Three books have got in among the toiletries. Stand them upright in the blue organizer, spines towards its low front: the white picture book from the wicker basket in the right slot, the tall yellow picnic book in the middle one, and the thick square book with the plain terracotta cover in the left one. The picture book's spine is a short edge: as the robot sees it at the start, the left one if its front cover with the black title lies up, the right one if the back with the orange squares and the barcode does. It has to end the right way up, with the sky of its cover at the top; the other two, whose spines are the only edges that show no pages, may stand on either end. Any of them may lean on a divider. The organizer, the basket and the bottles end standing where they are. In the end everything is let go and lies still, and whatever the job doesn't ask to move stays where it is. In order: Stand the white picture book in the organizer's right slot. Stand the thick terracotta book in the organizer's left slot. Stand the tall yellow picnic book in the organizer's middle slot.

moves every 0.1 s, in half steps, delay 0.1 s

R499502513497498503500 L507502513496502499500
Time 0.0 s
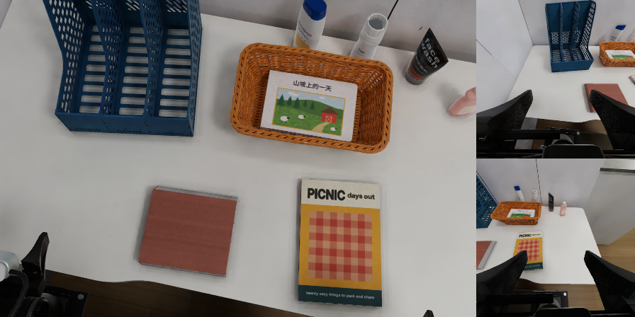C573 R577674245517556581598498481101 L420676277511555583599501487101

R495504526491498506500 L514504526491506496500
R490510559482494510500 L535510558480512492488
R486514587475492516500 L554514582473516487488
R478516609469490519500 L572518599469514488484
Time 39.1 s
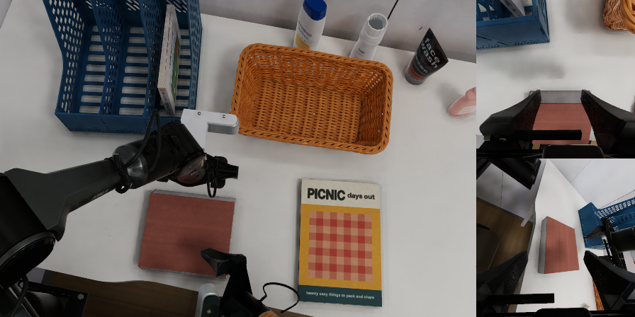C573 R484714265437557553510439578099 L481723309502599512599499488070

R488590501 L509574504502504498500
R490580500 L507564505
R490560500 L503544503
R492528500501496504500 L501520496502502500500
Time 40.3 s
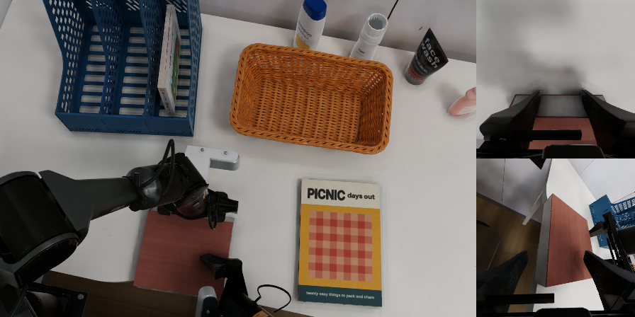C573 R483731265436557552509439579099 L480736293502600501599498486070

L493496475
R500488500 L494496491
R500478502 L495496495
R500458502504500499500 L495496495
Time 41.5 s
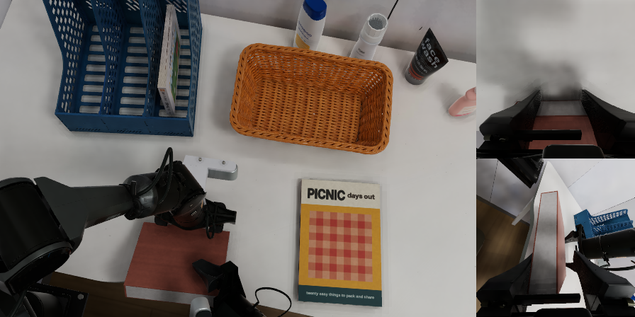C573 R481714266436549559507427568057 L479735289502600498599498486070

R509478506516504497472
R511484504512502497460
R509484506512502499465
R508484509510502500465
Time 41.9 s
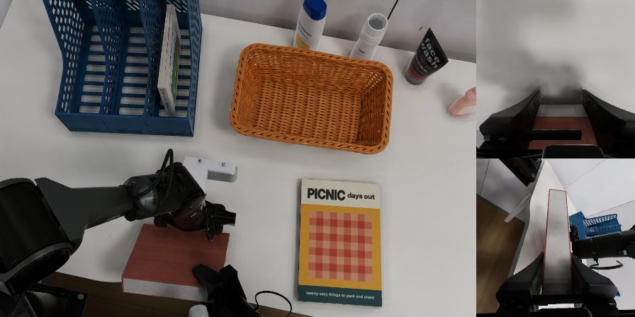C573 R481712266436545562505422562035 L479735288501600498599498486070

R506484509509504502466
R506484511509504502490
R506484511507504503490
R506484511507504503490
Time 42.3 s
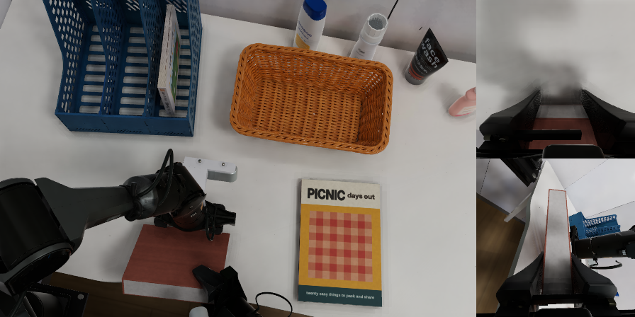C573 R482711265436545563505421562035 L479735288501600498599498487070

R506484511506504501490
R504486509506502501490
R504486509505502503490
R502488508 L495502497
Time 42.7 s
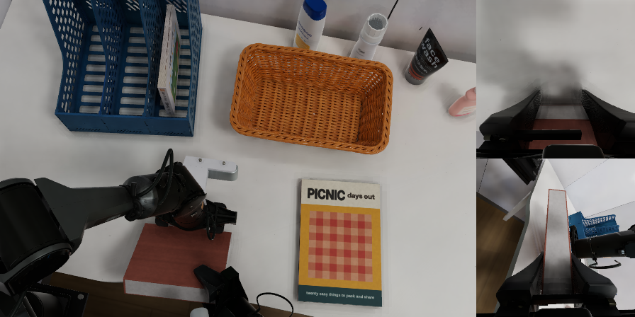C573 R482711266437545563504421561035 L480735289502600498599497487070

R500488508 L495502497
R499490506 L493502495
R499492506 L493504495
R499492506 L493504495
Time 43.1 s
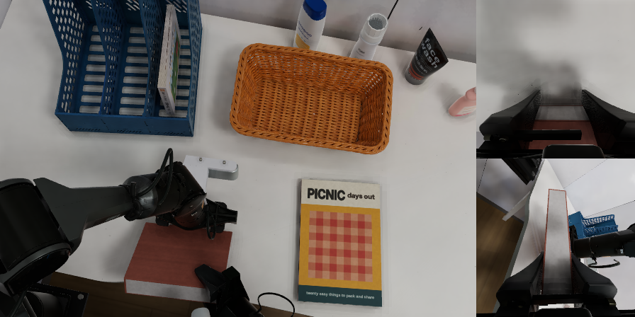C573 R483711266437544564505420560035 L480735289503600499599497487070

R499494504 L493504495
R498494502 L492504493
R497496503 L492504491
R497496503 L492506491
R498496502 L492506491
R498496500 L490506492
R496496501 L490506490
R496496501 L493500504
R496496501 L494496518
R496486501 L495464534
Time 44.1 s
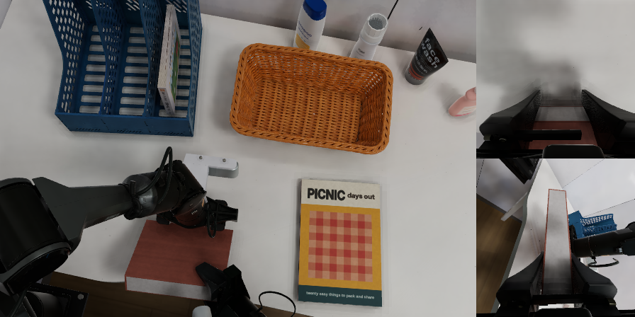C573 R483710267437543565506420559034 L481734290504600499599496488070

R495480497 L497434544
R495474495491498496490 L483400547504516499500
R497474495484498493490 L471376547512528491500
R497488497468494486490 L451362539524552487500
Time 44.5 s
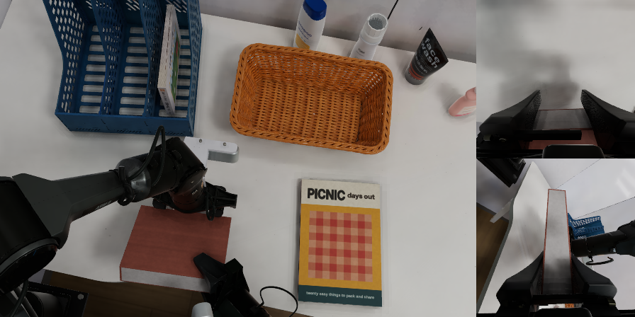C573 R482700270436536568511417554034 L479724295502600497599498483070

R498502500459492482490 L437356530532568485500
R496510501453488481490 L432354508537580484507
R493512497451484482490 L432354488538584486507
R492512493447482483490 L444350469543582483506
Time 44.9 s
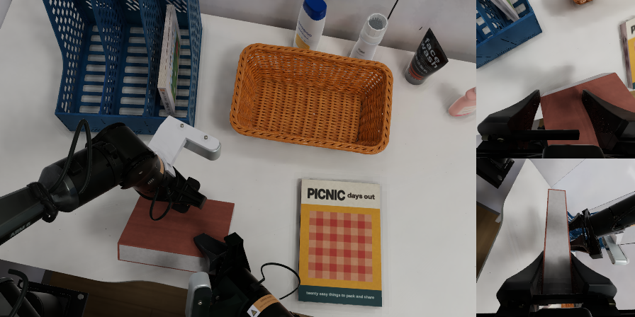C573 R483693277439546565509423563034 L469701296513599509585494448075

R492510490448478485490 L456348456546578476500
R493510487446474487490 L465360440549572473500
R497510486445474489490 L473374430551570471500
R499508484445468493490 L478418427552568475500
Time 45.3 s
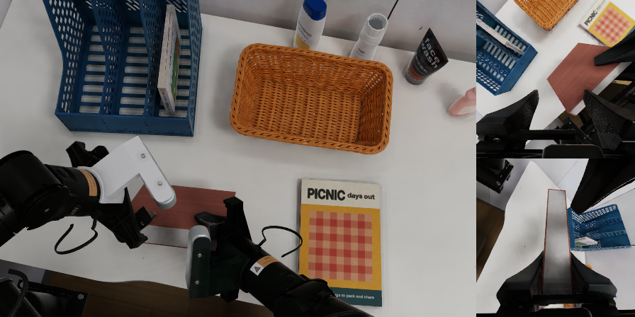C573 R484690284439559552505437577034 L461679287531592522553502415078

R496504482446466497490 L486452427555570478500
R493500479446464503490 L495494448546558486500
R493502477446464503490 L504516471539544490500
R491512467449466503490 L511508494525522491500
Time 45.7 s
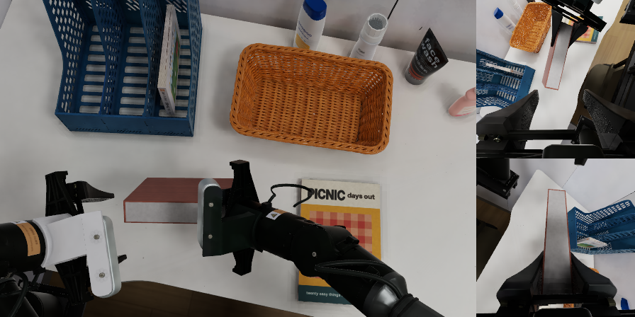C573 R487685291434566536498451587034 L456674275549583528519521404078

R487516460456468503490 L511496506516508490500
R485520450464474502490 L509482514512500491500
R482522445469478500490 L508480517510498492500
R479522441473482500490 L508480517509496492500
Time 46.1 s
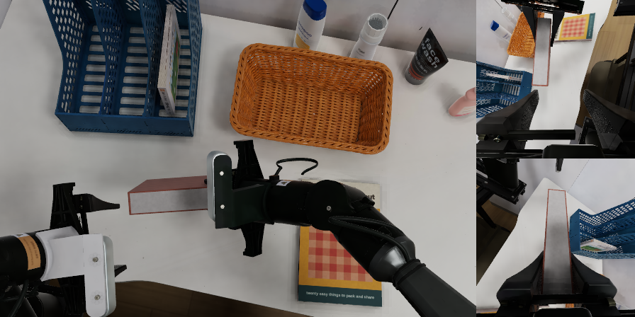C573 R488684294430568524493460591034 L456677273552581528511526404078

R480522443475482499490 L508480517509496492500
R480522443475482499490 L507482513507496492500
R480522443475484499490 L504486509503496495500
R483520448480486500490 L503490505
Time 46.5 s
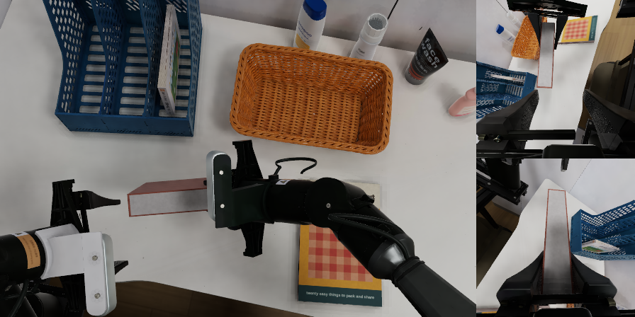C573 R487685293430568521491463592034 L457676274553579531513529405078

R487512460484488499490 L503494503
R491508469488490501490
R495506478492494500490
R498502490
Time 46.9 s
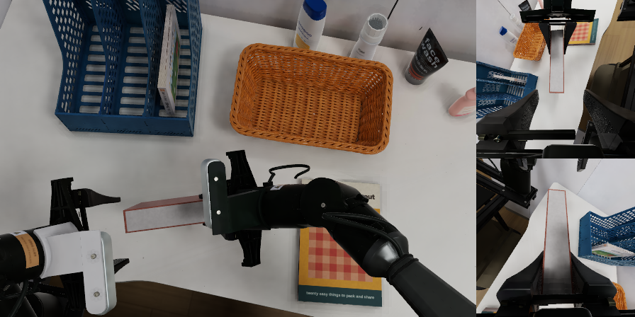C573 R486687288429570512487470594034 L458675275554578532514529405078

hold
hold
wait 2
L507510505
L515518511
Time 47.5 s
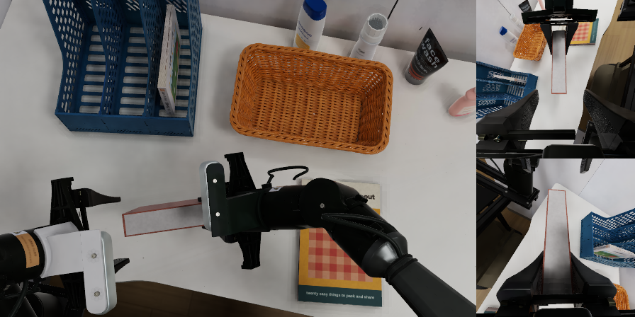C573 R485687288429570511486470594034 L458675275554578532514529405078

L529538520498500502500
L540556526
L543566528499502504487
L543568528500502502487
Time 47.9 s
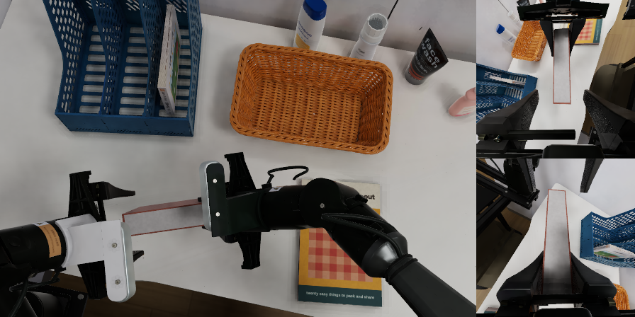C573 R485687288429570511486470594034 L463680279553579531514528405076

L532554518500502502474
L525540511500502500481
L513522503500502500467
L504514499500502500476
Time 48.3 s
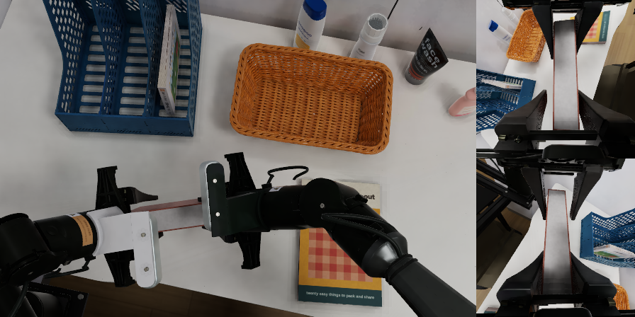C573 R486687288429570512486470595034 L468688282553579531514528405043

L500508498500502500487
R499500494 L500506498500502500491
R499500496 L500506498500502500491
R499500496 L500506498500502500491
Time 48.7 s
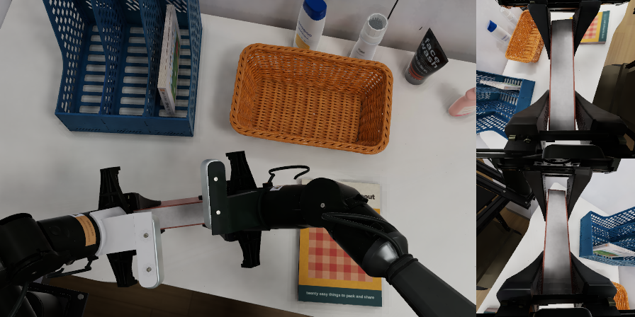C573 R486687288429570512487470595034 L468688282553579531513528405034

R499500496 L500506498
R499498496 L500504498
R499498496 L498504498
R499498496
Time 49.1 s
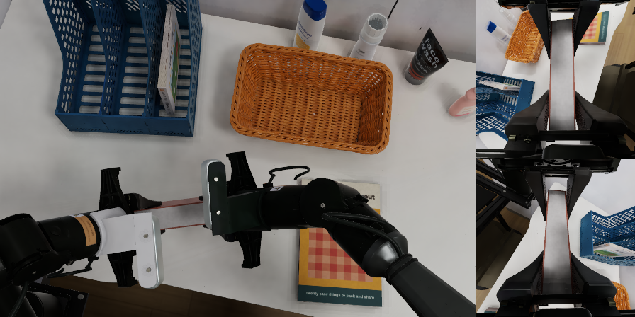C573 R486687288430570512487471595034 L469689282553579531513528405034

R499498496
R499498496
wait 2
L498500500
R500500498500498500508
hold
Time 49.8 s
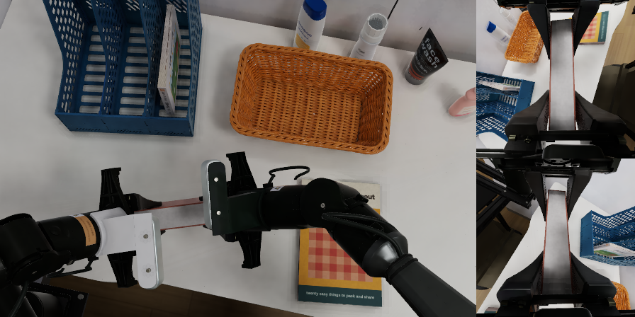C573 R486688288430570512487471595034 L469689282554579531513528405034

hold
hold
hold
R500500498500500500523
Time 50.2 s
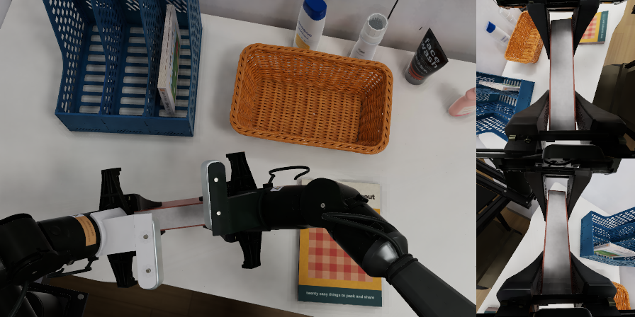C573 R486688288430570512487471595034 L469689282554579530513528405034

R500500498500500500523
R501500506500504500514
R504502518502508500500 L504496499
R506502519502510500500 L504496499
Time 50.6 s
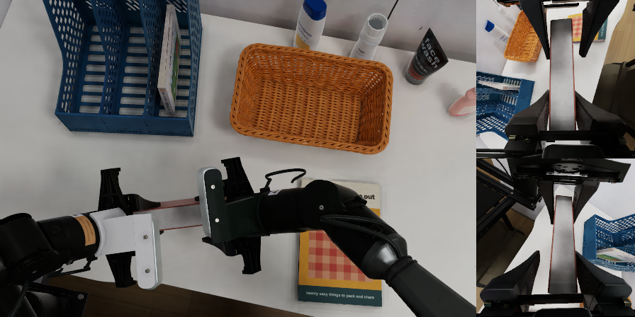C573 R485687285429570508482471594056 L468689282553579530512528405034

R505502515502508500500 L504496499
R503502514500506500500 L504496499
R527478502500504500511 L504496499
R552454495500502500511 L504496499
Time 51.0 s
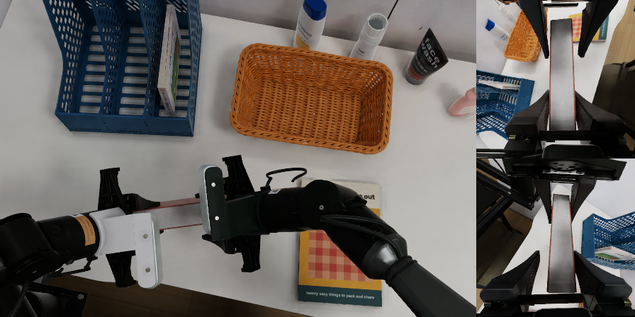C573 R485687287429570510485470594058 L468689282552579531513528405034

R574434490500502498516 L502498502
R584432482497498497511
R583466497490516492500 L502496502
R579496514485534487500
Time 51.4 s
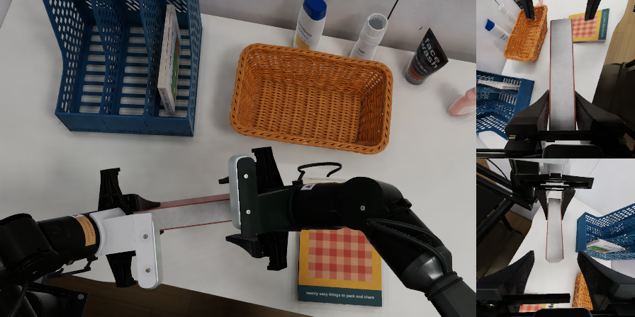C573 R496676286429569513489470595076 L468689282552579530513528405034

R575534533478556484493 L491494508500490498490
R573562544473570481493 L479494515497482497490
R574574552472576482490 L450490533492458493490
R575576554474578483493 L425486549488440490490
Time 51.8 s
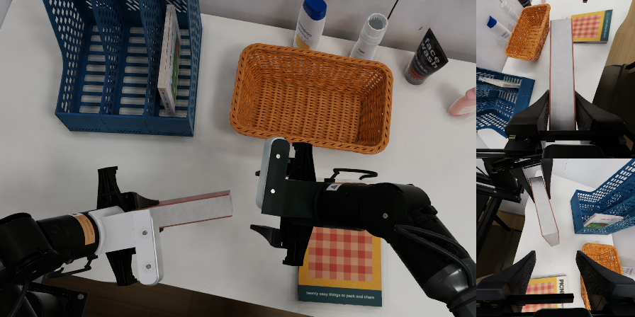C573 R508680291440576524516482597069 L467689284552579532518527405034

R573578554474576485491 L403480555487424486490
R572582552477574487494 L394480557485418487490
R572582550478572490491 L391478556487416486490
R572582548480572492494 L391476554487414486490
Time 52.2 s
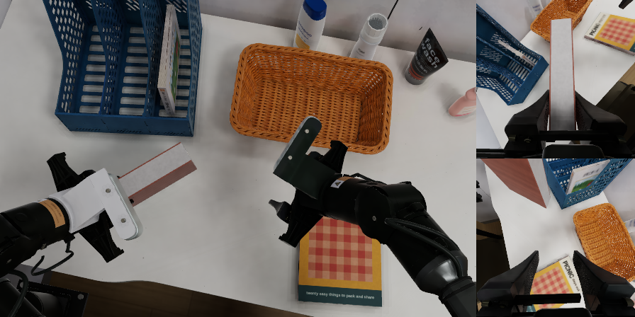C573 R519691299458584535554492584058 L453686293541579546556518419034

R573582544482570492491 L392474550490414484490
R572580542484568493494 L390474548490414484490
R572580540485566495494 L389476544492414483490
R572580540485566497500 L388476542492416483490
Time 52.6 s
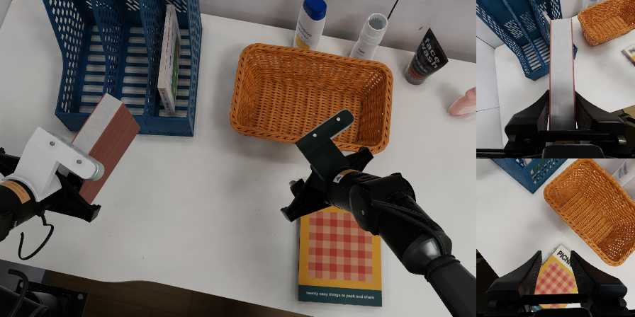C573 R530703305475589539583498556049 L437681303523579557589507454034

R571580536487564497500 L409482534493432487490
R571580536489564496500 L430488525494448491490
R569576536491562498500 L459496511495470495490
R570574538492560500500 L480500502498486498490
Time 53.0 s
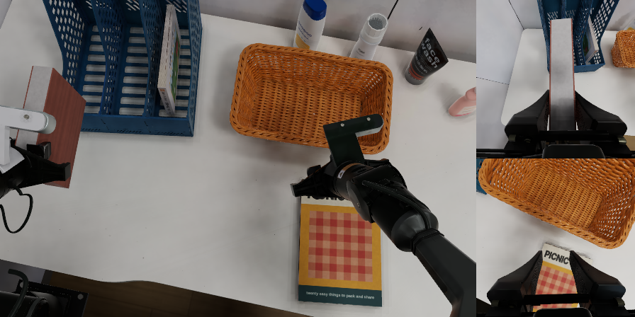C573 R541715309491592538598500521047 L424678309507579560599500489034

R556558533496548499500 L489502498498494500490
R542544526498536498500 L493502497
R524524517500518498500 L493502497
R513512512502506498500 L493502497
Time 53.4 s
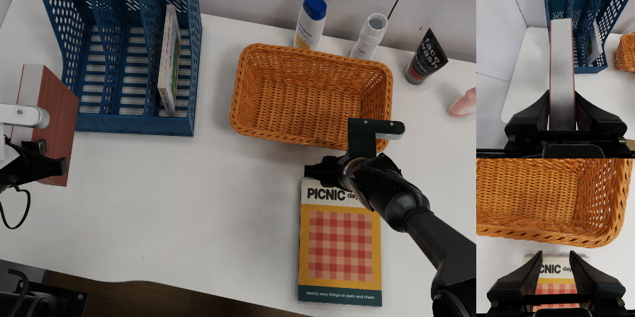C573 R549724313502594535600501493047 L423677309506580560600499492034

R506504507 L496502499
R505504505
R505504503
R503504503
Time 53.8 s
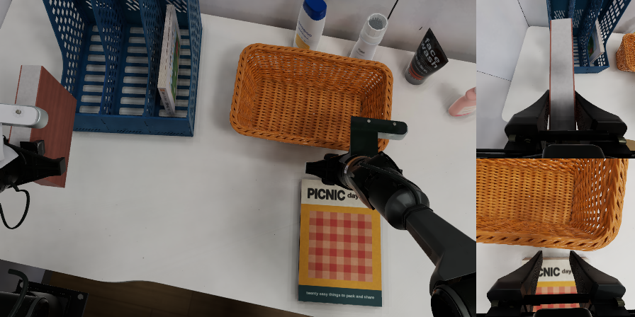C573 R550725314502593535600501491047 L422678309505580560600499493034

R503504503
R502504502
hold
hold
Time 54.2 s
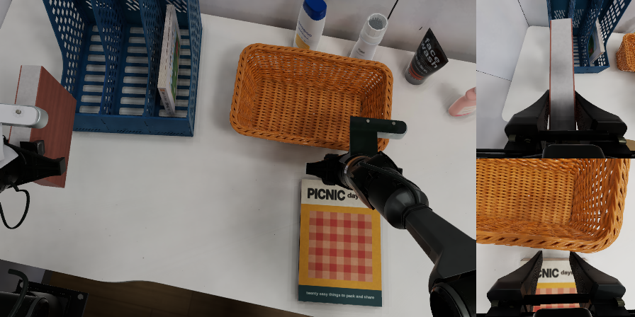C573 R550725314503593536600500493047 L422678309505580560600499493034

hold
hold
L501496516
L502494530
L505490571
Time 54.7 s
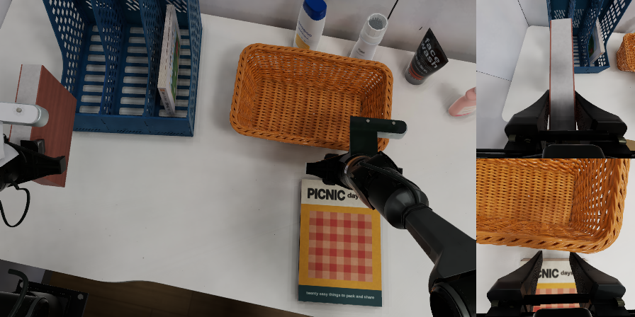C573 R550725314503593536600500493047 L422678310504580559600499493034

L506486605502498502490
L508486633
L508488643506500501490
L505492646508500498490
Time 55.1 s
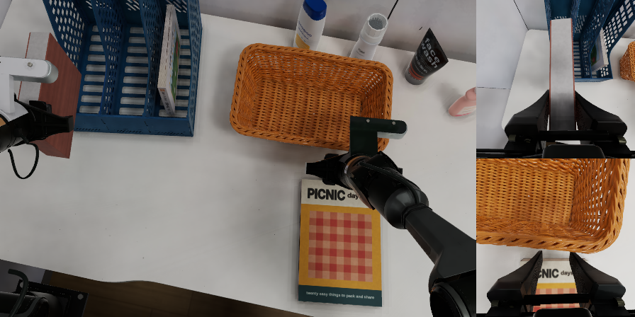C573 R550725314503593536600500493047 L423678326503582557600500494034

L505492646508500498490
L505508630504502499490
L507524611
L506560574498502498490
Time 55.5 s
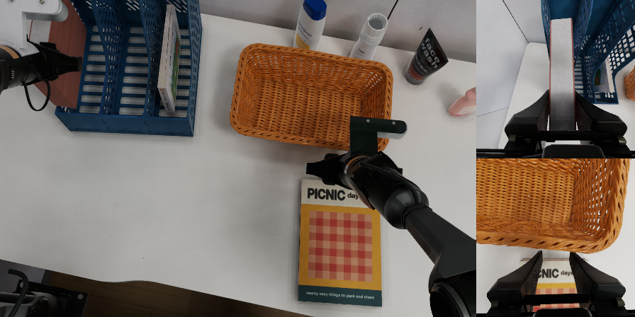C573 R550725314503593536600500493047 L424679349503582558600500495034

L504588546496500499490
L502600528494500499490
L500606520494500499490
L498584511
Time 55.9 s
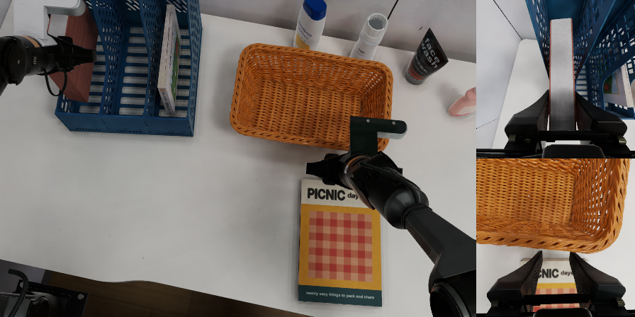C573 R550725314503593536600500493047 L425693357503584554600500494034

L499562506
L498538502
L499524504
L498512502502500500514
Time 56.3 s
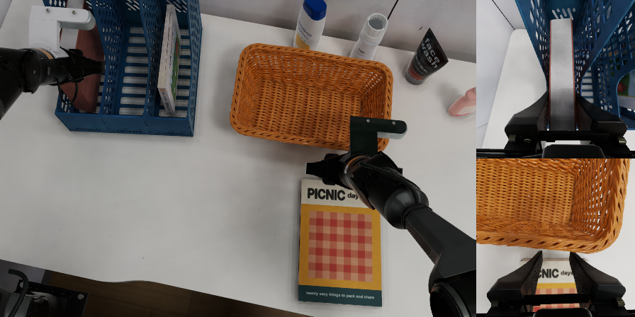C573 R550725314503593536600500493047 L425704358503585552600500494034

L498506500502500500509
L498502498502500500505
hold
L497502497
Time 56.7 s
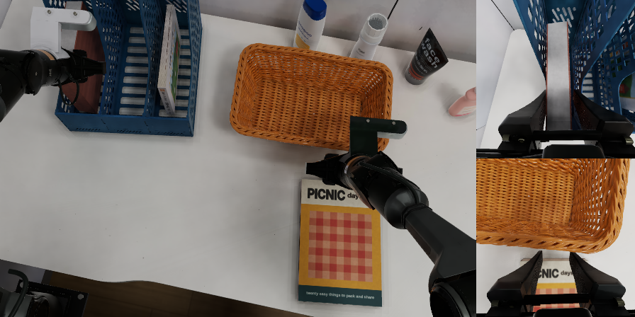C573 R550725314503593536600500493047 L425705359503585553600500494043

L497502497
L497502497
L499502496500500500514
L500500498500500500514
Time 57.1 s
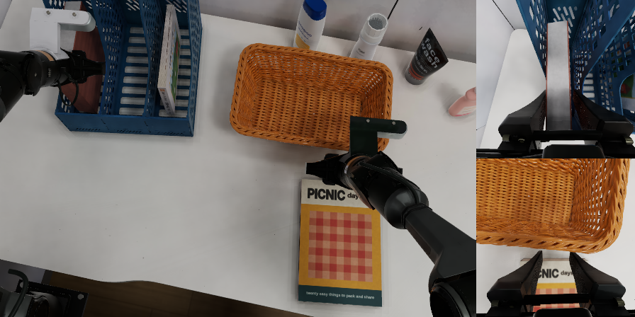C573 R550725314503593536600500493047 L424705358503585553600500494046

L500498500500500500507
hold
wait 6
L501488494
L501480485
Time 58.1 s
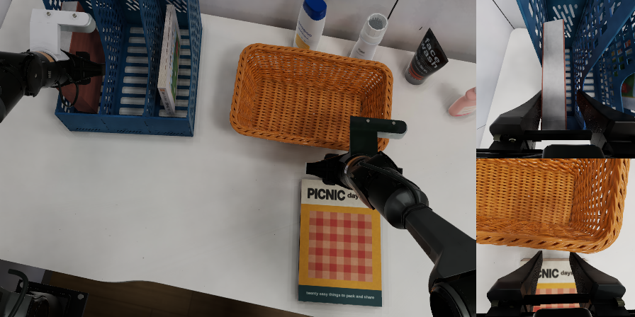C573 R550725314503593536600500493047 L424706358503585553600500494056

L499454467
L500436453
L498428431
L499428416
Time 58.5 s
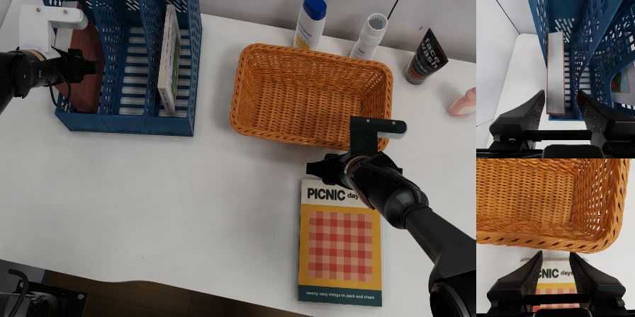C573 R550725314503593536600500493047 L424696354503584555600500495056

L520450402496508499500
L543472395498518498500
L587510400502536498509
L621536407505550497509
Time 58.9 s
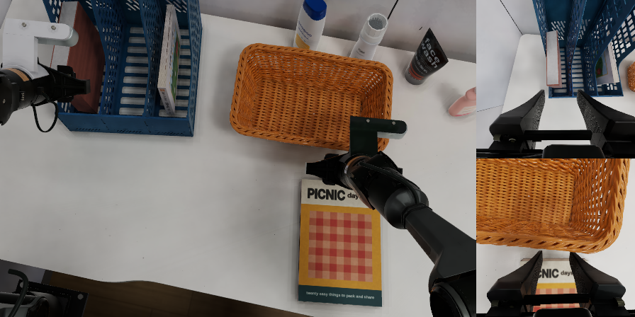C573 R550725314503593536600500493047 L427686340506583555599500489058

L642550417509560494511
L647550422513562493507
L645546422515562493510
L644546420517560492507
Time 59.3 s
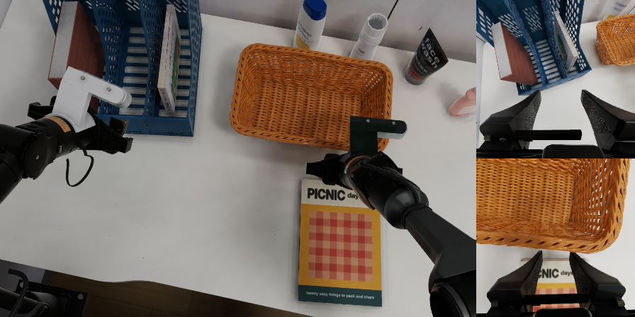C573 R550725314503593536600500493047 L449693324526581553590499457071

L642544417517560494509
L641542415518558496506
L638542409518558498510
L635544406516556499507
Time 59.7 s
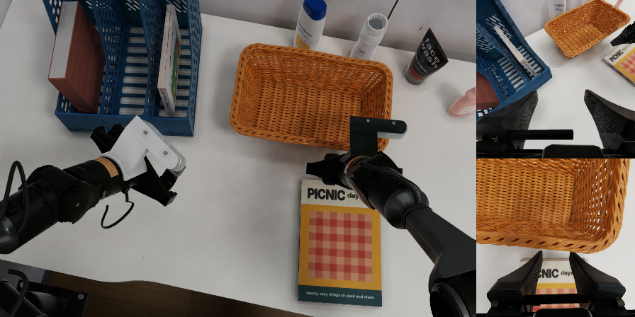C573 R550725314503593536600500493047 L472700310546574548570503429083

L631544403518554500510
L630542401520552500507
L625540396525550501510
L623540394527546502507
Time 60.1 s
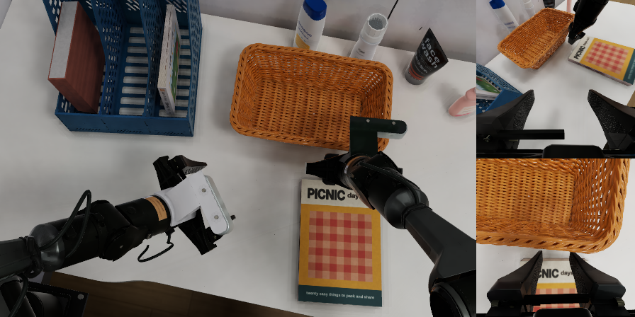C573 R550725314503593536600500493047 L494706294561570538544511411096

L623536394529544502500
L623534394531540500500
L620534393531538500500
L617534389532538497500
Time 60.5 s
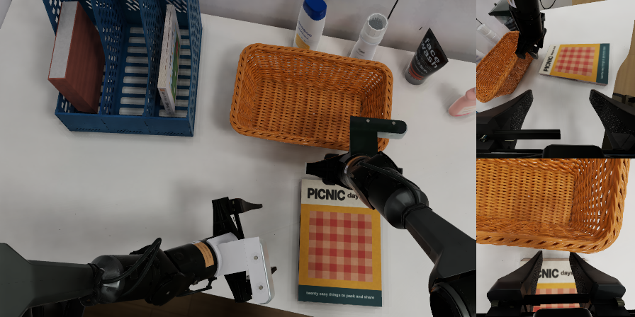C573 R550725314503593536600500493047 L513712276570565531519526405100

L615536389532538497500
L613536388532536497500
L589530411526528498500
L567524432520520498500
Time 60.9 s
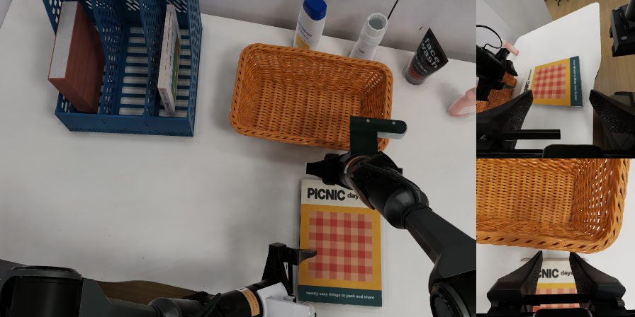C573 R550725314503593536600500493047 L533718258577559525498542409100

L536516466512510497500
L516510486506504499500
L503506495
L502506498
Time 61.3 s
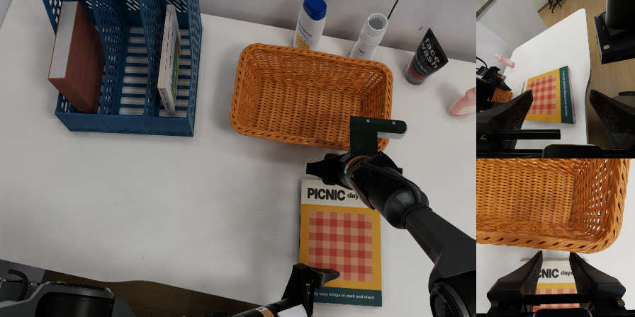C573 R550725314503593536600500493047 L539720252579557524492548412100

L500506498
L499506496
L499506496
L500504498
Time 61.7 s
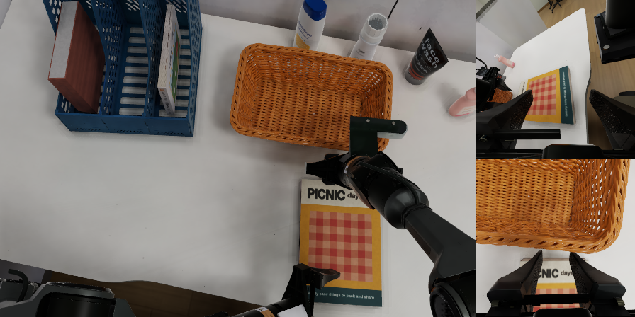C573 R550725314503593536600500493047 L539720252579557524492548413100

hold
hold
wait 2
R500512502 L500516500
R501524504 L500532500
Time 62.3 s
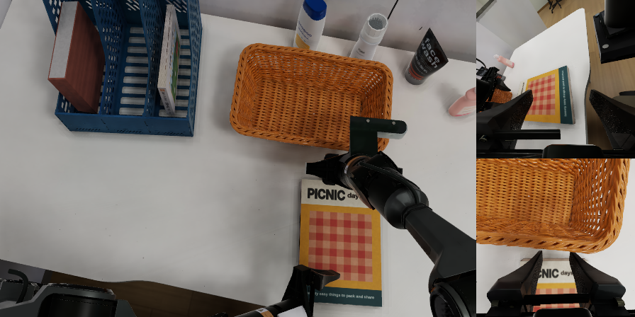C573 R550725314503593536600500493047 L539721252579557524492548413100

R501542504 L500560500
R501552504 L500580500
R500546502 L500574500
R502534498 L502558498
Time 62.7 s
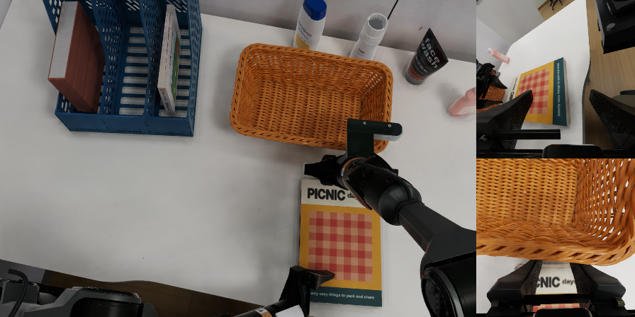C573 R550731315503593536600500492047 L538731252578557525493548412100

R501518496 L504528499
R503508495 L504508499
R503506483494500499500 L504496501
R500508473488500501500 L504494501
